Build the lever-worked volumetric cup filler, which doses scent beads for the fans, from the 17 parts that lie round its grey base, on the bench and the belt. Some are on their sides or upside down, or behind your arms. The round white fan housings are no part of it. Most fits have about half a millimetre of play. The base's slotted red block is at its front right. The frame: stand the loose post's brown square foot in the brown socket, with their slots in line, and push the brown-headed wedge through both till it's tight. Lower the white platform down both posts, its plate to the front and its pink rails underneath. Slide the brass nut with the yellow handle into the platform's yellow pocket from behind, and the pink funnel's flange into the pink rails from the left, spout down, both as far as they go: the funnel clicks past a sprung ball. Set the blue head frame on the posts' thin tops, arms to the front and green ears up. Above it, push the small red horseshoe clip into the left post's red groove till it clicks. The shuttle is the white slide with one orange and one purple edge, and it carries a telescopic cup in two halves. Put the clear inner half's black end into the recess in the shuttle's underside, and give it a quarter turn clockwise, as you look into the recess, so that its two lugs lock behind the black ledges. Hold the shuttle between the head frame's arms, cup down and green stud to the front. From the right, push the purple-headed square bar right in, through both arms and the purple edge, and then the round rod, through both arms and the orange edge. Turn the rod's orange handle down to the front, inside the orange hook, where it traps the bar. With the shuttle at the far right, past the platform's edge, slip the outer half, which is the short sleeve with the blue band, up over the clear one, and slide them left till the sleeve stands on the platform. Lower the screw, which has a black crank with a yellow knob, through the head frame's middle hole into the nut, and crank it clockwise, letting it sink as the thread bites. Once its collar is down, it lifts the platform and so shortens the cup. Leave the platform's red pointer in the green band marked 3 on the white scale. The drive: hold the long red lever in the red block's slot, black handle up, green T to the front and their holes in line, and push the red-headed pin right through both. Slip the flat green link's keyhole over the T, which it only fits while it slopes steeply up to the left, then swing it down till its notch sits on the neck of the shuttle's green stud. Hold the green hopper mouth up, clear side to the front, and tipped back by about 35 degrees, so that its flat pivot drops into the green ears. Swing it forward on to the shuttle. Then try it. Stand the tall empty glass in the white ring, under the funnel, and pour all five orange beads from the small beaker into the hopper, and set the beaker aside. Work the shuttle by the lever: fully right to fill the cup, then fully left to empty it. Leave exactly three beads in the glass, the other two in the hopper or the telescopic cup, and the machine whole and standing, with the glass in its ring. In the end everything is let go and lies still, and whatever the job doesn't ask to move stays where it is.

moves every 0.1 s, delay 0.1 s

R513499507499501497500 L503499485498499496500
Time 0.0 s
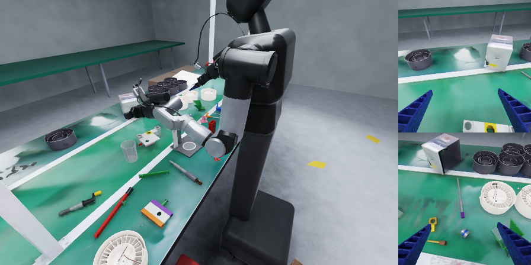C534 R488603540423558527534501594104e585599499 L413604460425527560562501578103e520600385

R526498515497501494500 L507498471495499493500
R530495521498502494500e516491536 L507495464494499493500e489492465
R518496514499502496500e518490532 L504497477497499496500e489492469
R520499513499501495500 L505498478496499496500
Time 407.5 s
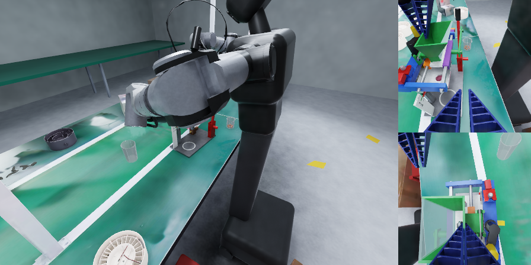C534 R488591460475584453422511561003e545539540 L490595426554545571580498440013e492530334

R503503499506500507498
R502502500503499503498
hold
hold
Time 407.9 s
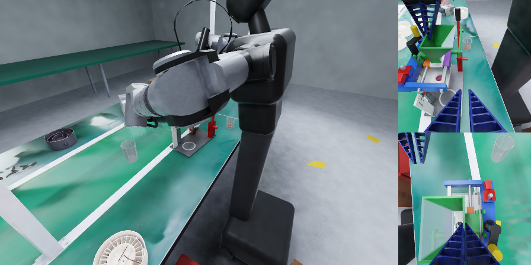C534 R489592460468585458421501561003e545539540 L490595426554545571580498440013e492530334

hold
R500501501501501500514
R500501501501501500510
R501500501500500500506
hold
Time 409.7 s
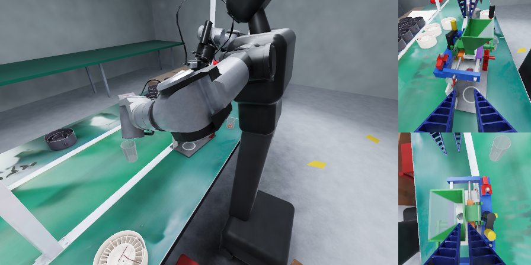C534 R492585464468585458421501562013e548535543 L473598431535539585591507459030e494539333

R500498501 L465508503505487502518
L469507502504489502509
L470508500504489501519
L467510499504487501519
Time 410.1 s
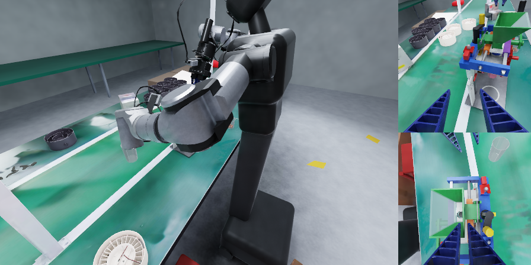C534 R493584464468585458421501562013e549534543 L460601432520534592596511475052e495546334

L471509498503488500510
L472510497503488500519
L468513496504487501518
L472512495503489500510
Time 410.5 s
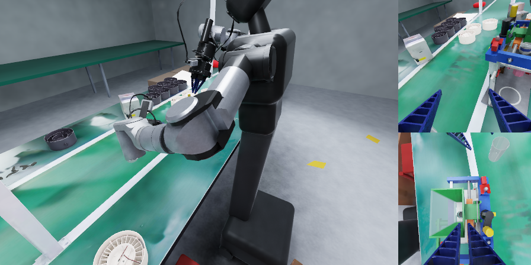C534 R493584464468585458421501562013e549534543 L445606431500529596599513496083e498554335

L473514493503488499507
L471517492503486499506
L476516492502488499500
L478517491502489499500
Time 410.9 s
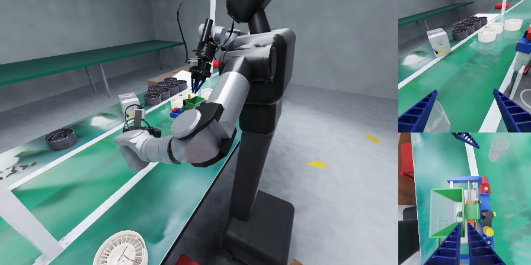C534 R493584464468585458421501562013e549534543 L435613428484525595598511514090e500562337

L475521489502487498500
L478520490501488498500
L481522490501489498500
L481526489501488497500
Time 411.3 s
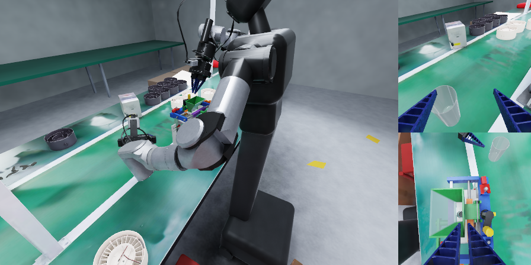C534 R493584464468585458421501562013e549534543 L427620425470524592596508528090e502568340

L484524490501489497500
L488520493501491498500
L489519494500492498500
L489516494500493498500
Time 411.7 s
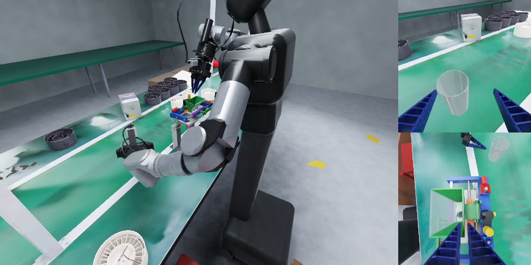C534 R493584464468585458421501562013e549534543 L420631421457525587590504543090e504575344

L492512496500494498500
L494511498500496499500
L495509500500497499500
L495507500
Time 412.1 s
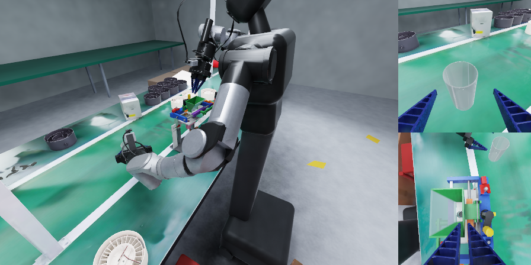C534 R493584464468585458421501562013e549534543 L418635420452525584587502549090e504577346

L496506500500498499500
L497505500500498499500
L497505500500498499500
L497505499500498499500
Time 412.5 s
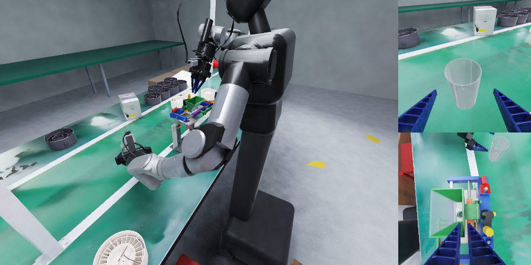C534 R493584464468585458421501562013e549534543 L416638420451526583586501551090e504579348

L497505499
L498503500
hold
hold
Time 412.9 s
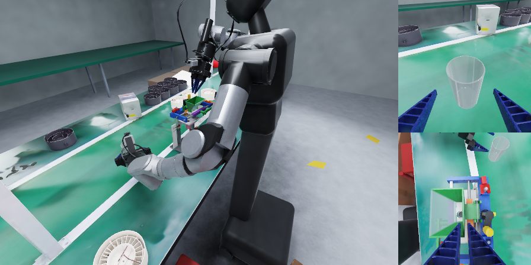C534 R493584464468585458421501562013e549534543 L416639420449526582585500552090e503580350

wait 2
L496502507
L492504513
L492504514501500500500
L495503507
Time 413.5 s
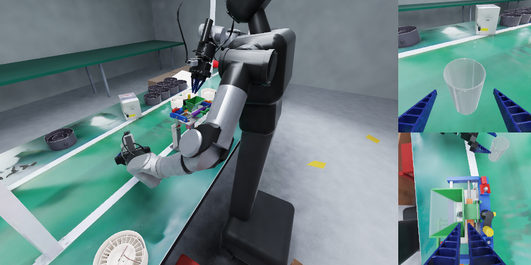C534 R493584464468585458421501562013e549534543 L414640424450526582585500552090e502581352

L496503505
L496502506
L496502507
L496502506
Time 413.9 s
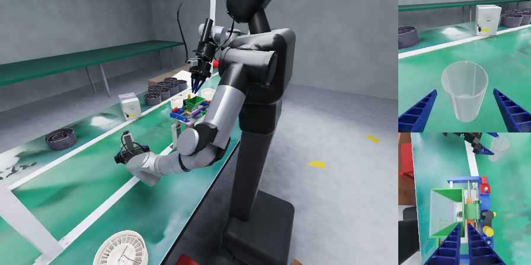C534 R493584464468585458421501562013e549534543 L412641427450525583585499552090e500582355

L496502505
L497501503
L498501503
L498502504
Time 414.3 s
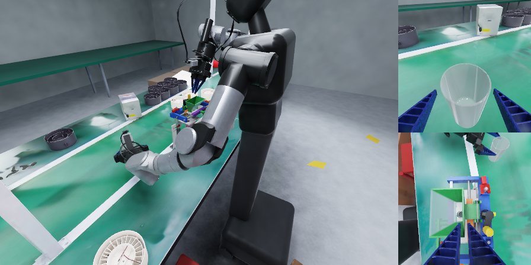C534 R493584464468585458421501562013e549534543 L411642429449526582585500552090e498582357

L498502503500500500460
L499501501500500501460
L500500500500500501460
L500500499500499500460
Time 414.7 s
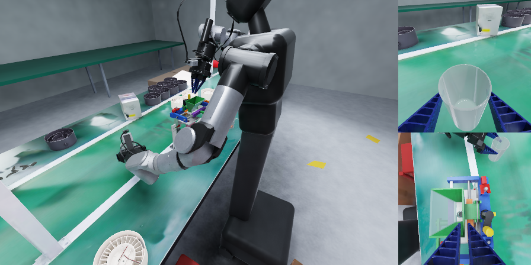C534 R493584464468585458421501562013e549534543 L410642430449525583585500552067e498583359

L500500499500500500460
L501500499500500500460
hold
hold
